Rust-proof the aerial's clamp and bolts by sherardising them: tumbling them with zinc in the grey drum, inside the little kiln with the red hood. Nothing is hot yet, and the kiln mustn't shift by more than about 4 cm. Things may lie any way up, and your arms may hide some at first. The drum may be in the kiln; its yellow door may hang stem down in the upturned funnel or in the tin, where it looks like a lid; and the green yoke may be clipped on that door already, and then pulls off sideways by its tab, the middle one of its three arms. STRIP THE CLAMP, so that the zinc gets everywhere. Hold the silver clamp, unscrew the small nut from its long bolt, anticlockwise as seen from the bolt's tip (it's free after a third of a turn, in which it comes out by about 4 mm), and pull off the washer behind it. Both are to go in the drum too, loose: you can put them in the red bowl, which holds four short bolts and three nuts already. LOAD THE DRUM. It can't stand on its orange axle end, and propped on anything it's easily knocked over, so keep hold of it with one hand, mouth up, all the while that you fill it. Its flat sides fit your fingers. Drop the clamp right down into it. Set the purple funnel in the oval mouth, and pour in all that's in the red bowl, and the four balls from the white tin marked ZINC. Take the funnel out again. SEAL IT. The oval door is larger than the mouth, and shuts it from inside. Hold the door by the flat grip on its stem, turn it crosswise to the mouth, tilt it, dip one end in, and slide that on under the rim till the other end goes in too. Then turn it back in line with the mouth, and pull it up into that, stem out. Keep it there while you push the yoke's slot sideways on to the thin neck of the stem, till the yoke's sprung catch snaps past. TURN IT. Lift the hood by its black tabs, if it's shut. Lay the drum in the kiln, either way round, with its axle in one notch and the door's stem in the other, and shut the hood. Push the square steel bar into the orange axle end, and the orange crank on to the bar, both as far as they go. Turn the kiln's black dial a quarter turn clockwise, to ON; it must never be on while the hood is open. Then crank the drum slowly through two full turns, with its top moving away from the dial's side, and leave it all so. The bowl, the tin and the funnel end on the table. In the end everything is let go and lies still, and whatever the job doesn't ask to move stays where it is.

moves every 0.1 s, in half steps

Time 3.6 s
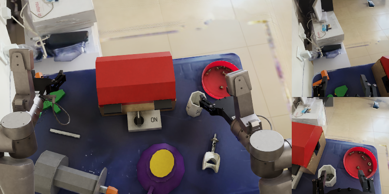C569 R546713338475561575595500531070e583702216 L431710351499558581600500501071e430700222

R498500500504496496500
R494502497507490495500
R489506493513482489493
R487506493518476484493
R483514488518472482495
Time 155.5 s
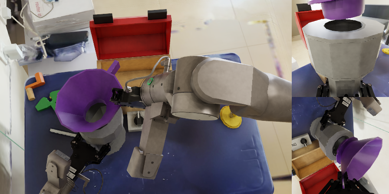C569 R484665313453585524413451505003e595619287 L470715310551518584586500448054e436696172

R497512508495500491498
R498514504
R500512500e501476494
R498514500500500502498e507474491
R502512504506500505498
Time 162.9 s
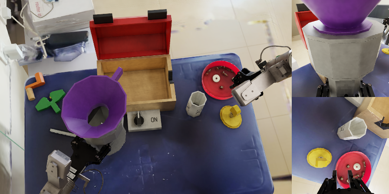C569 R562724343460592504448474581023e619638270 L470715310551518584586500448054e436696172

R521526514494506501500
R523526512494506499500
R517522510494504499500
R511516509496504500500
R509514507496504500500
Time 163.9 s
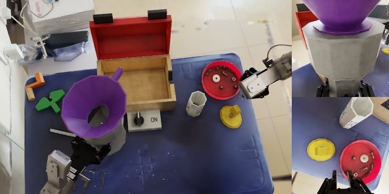C569 R570732347461592500453480586023e615641274 L470715310551518584586500448054e436696172

hold
hold
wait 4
R496510500
R494518497498500498500
R490530495
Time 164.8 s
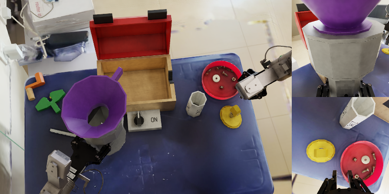C569 R568734347461592500453480586023e614642275 L470715310551518584586500448054e436696172

R488532497
R490532497
R496518500
R496514500
R496514502
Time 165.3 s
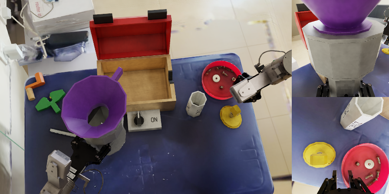C569 R566740346462592500453481586023e612644276 L470715310551518584586500448054e436696172

R494516499
R494514499
R494514499
R496514500
R498512500
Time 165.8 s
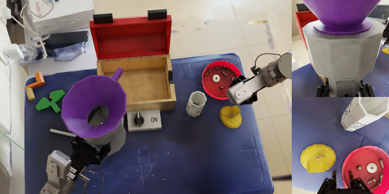C569 R565743346462592499453481586023e610646277 L470715310551518584586500448054e436696172

R498506502502500500476
R500502502502500500476
R500500500500500500488
hold
hold
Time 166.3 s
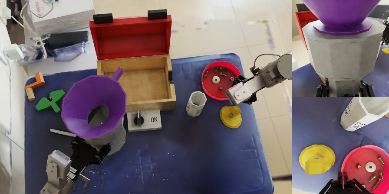C569 R565744346461592500453480586003e610646277 L470715310551518584586500448054e436696172

hold
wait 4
R500488500
R500478500
R498442502
R496412502
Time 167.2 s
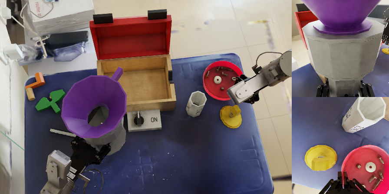C569 R565737345463593498453482586003e613643276 L470715310551518584586500448054e436696172

R491390507
R489384505
R486382503
R482382500
R476382498502502504498
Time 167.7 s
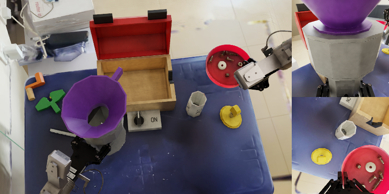C569 R562710343462592498453482587003e618634272 L470715310551518584586500448054e436696172

R472384495
R465388490502502502498
R459390484502504502498
R450396479502504504498
R446400475502504504498
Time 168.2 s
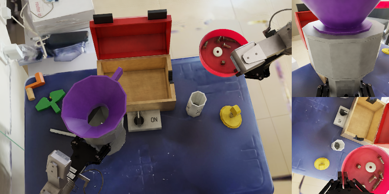C569 R552683338459591498458483589003e619625270 L470715310551518584586500448054e436696172

R439412470500504502498
R431416465500504502498
R424430460500504502498
R418438458500506504498
R424452460
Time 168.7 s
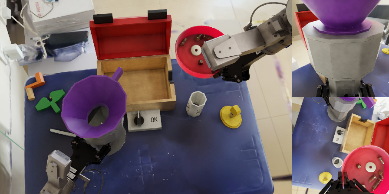C569 R534666329457590498464485592003e617615270 L470715310551518584586500448054e436696172

R433464465500502502498e484462502
R437472466500504504498e482460502
R468482481
R466486481500502500498
R448486473498506502498
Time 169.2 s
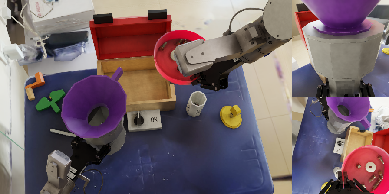C569 R521661322455589498468486594003e613609271 L470715310551518584586500448054e436696172

R433482463498502502498
R460488478e484476502
R460492478500502502498e484476502
R450492473500506502498
R437490462500504502498
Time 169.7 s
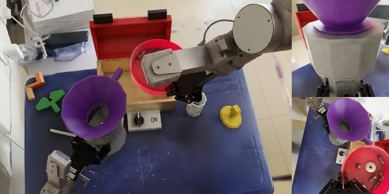C569 R508658314453588498472487595003e608605273 L470715310551518584586500448054e436696172

R460492478
R460496476500500502498
R445498470498504502498
R434496459498504502498
R460498476
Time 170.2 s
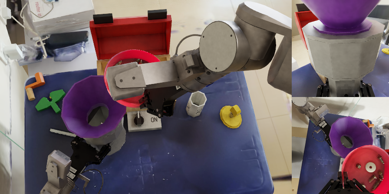C569 R496657307451587499476488596003e602603277 L470715310551518584586500448054e436696172

R462500476500500502498
R447500471498504502498
R434500459498502502498
R458500476
R460502474498502502498
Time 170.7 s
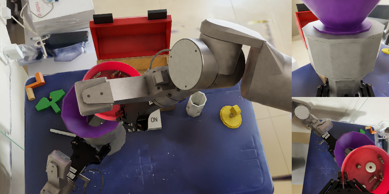C569 R484657301450587499479490597003e595603281 L470715310551518584586500448054e436696172

R447502471498506504498
R436504459498504504498
R460504474
R460504474498500502498e467486505
R447504471498504502498e455482506
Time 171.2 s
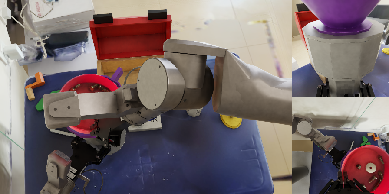C569 R471658294448585498484493598003e586603285 L470715310551518584586500448054e436696172

R443506468500504500498
R462502478
R468502483500502502498
R467500487e475476493
R470502481500500502498e475468489
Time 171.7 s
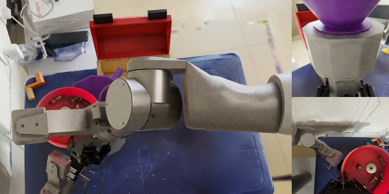C569 R462659288447585497486494599003e578601287 L470715310551518584586500448054e436696172

R479500494502502500498
R482502494
R484502494500502500498
R487500493e489480491
R486500495e489476489
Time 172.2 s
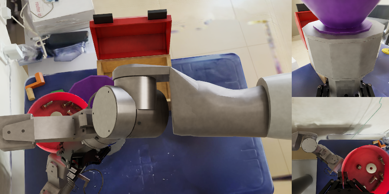C569 R457660285446584498487495599003e573598285 L470715310551518584586500448054e436696172

R488500499502502500498
R488500497
R492500497
hold
hold
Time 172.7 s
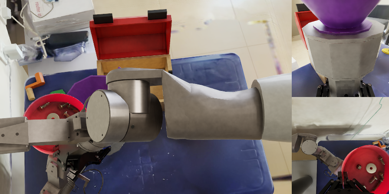C569 R455660284446584498488494599003e572597285 L470715310551518584586500448054e436696172

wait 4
R500492502497502508498
R502486504495502514498
R509484507486500521498
R511480507479500526498
R515480512475502528498
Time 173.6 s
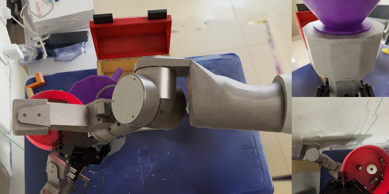C569 R456655286432573490489503599003e581603286 L470715310551518584586500448054e436696172

R515480510475500530498
R515480510477500528498
R515482508477502526498
R515484508477502526498
R517488510478500524498
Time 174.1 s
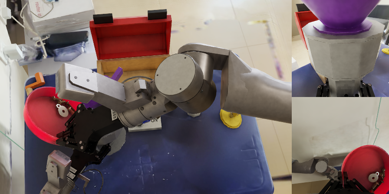C569 R458650288416550477486520597003e593615286 L470715310551518584586500448054e436696172

R517492512480500524498
R519494516480500524498e535558495
R521496516480500524498e531560493
R519494516480502524498
R519496516480502524498
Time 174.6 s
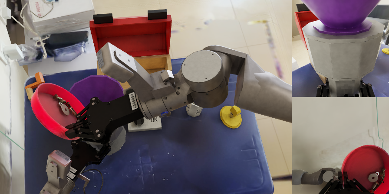C569 R462647291408525470479533592003e601627285 L470715310551518584586500448054e436696172

R521496516480502524498
R521498516478502522498
R521496516478500524498
R521496516480500524498
R522500518480502522498
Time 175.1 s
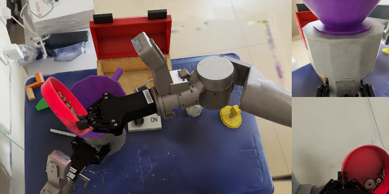C569 R467644294405498468470544585003e604637283 L470715310551518584586500448054e436696172

R522500518480500524498
R522502518480500524498e503550490
R522504520480502522498e501550490
R522502518480500524498
R522502518480500524498
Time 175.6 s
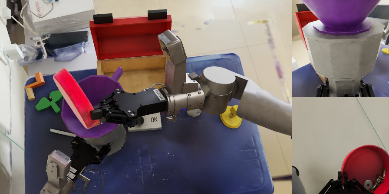C569 R473643299409471471460550577003e604648281 L470715310551518584586500448054e436696172

R521504516480500524498
R519508514480500524498
R519512514480500524498
R519514514480500524498
R519514514480500522498
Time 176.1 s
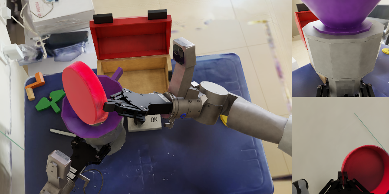C569 R478644303418447478448552568003e601658279 L470715310551518584586500448054e436696172

R517512512480498520498
R513510509484498519498e483548484
R511510509486500515498e486544483
R508506505491500509498
R506506503493500507498
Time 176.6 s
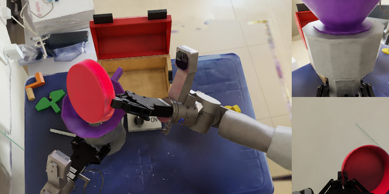C569 R481646306426435485441553561003e598667277 L470715310551518584586500448054e436696172

R509502507491500511498
R511506507489500513498
R510506505491500513498e486536483
R504504500495498506498e491528485
R502504500
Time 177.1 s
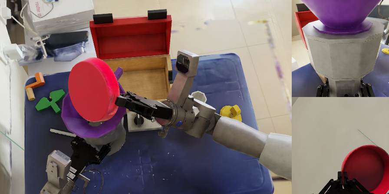C569 R483646307432428489437551558003e596672274 L470715310551518584586500448054e436696172

hold
hold
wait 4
R494496495504500496498
R491492493509500491498
R485484486516500479498
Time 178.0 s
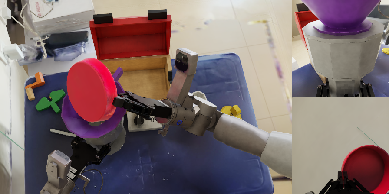C569 R481646306428432486440552560003e597671275 L470715310551518584586500448054e436696172

R480482482521500472498
R480476480525500472498e529462507
R480476480525500470498e525464507
R486468483527502473498
R492464481529502475498
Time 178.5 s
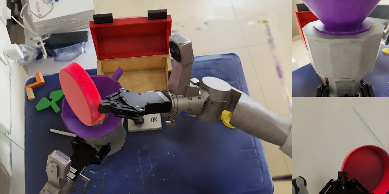C569 R476641301413459474454553572003e604660277 L470715310551518584586500448054e436696172

R508454481532504483498
R524444480537506490498
R534454481539508492498
R538464482539508492498
R538486484537506490498
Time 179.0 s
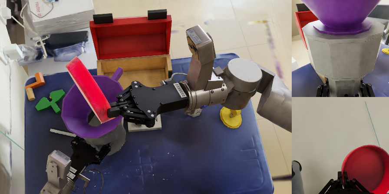C569 R481633296408476469462533587003e612650275 L470715310551518584586500448054e436696172

R540498484537506490498
R540514484535504487498e535486469
R542522484534502485498e533488467
R544536486532502483498
R543548488534502483498
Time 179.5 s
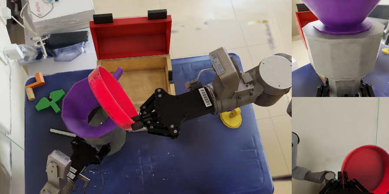C569 R491638292406499467467508594003e620645267 L470715310551518584586500448054e436696172

R543552490532500483498
R541558490526500482498
R531542495517500488498
R531544495515498487498
R535556493520498484498
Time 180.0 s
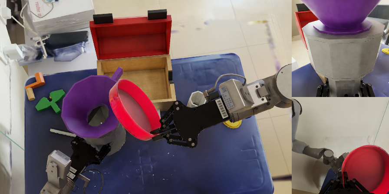C569 R501653290408522469466489593003e626642260 L470715310551518584586500448054e436696172

R537556494518498484498
R537556494517498486498
R537560496518498484498
R539562494516498483498
R525538494509498491498
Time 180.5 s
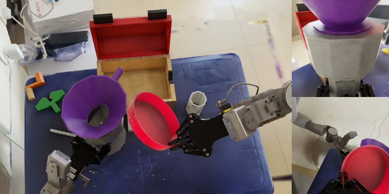C569 R510667289413540472461479590003e630640254 L470715310551518584586500448054e436696172

R526540497507498489498
R534554497512496485498
R539562496514496485498
R527542495509498491498
R529540495507498489498
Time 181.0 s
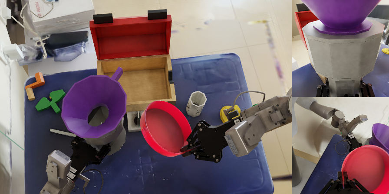C569 R518680288419552474456475586003e631640251 L470715310551518584586500448054e436696172

R536554498510496485498
R541562496512494485498
R526540497507496491498
R528540499505498490498
R538554502510496485498
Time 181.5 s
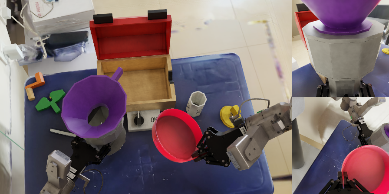C569 R526692288427564476449472581003e632639248 L470715310551518584586500448054e436696172

R544562498510496483498
R528540499505498490498
R528540499505498490498
R538552502509496487498
R544560498510496485498
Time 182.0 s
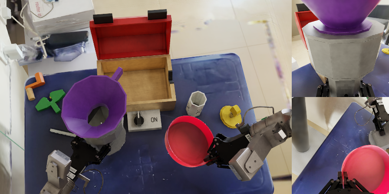C569 R536706288437574479442472577003e633639246 L470715310551518584586500448054e436696172

R530540499505498490498
R528540499505498490498
R538552502507496487498
R544560498508494485498
R530540501505496490498
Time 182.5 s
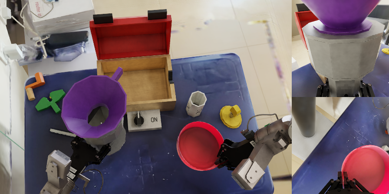C569 R544718289446582482436474572002e634640245 L470715310551518584586500448054e436696172

R530540499503498490498
R540552502507496487498
R542560498508494485498
R528540499503498490498
R524536498503498492498
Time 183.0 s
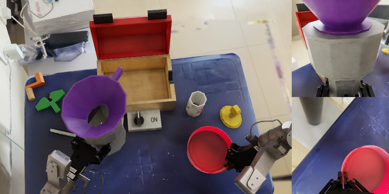C569 R553729290456589486431477568002e634640245 L470715310551518584586500448054e436696172

R526542501505496490498
R524540496503496492498
R518532498503496494498
R514524497
R506520497
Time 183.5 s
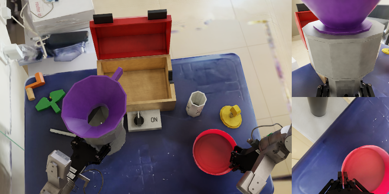C569 R558737290462592487427479565002e633641246 L470715310551518584586500448054e436696172

R502520498500500498498
R500520496
R500516496e498514500
R502516496e498514498
R500516496
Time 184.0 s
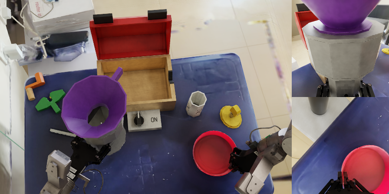C569 R559742290463592487427479565002e633644246 L470715310551518584586500448054e436696172

R500516498
R498508500500500500520
R498502498500500500520
R500500498500500500515
hold
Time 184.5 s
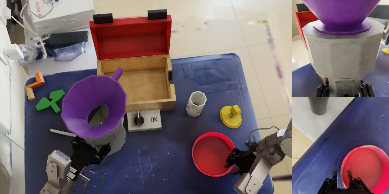C569 R559743290463592488427479565021e633644246 L470715310551518584586500448054e436696172

hold
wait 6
R504490502
R508480503
R515458510
R521440514
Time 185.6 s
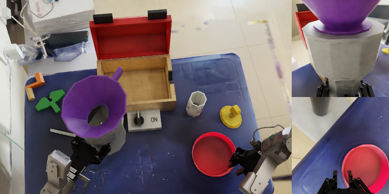C569 R561737290463592486427480565021e633642245 L470715310551518584586500448054e436696172

R509446529499514508509
R494460540495524514509
R492474543493528513513
R488480545493528513509
R482484542492530515505
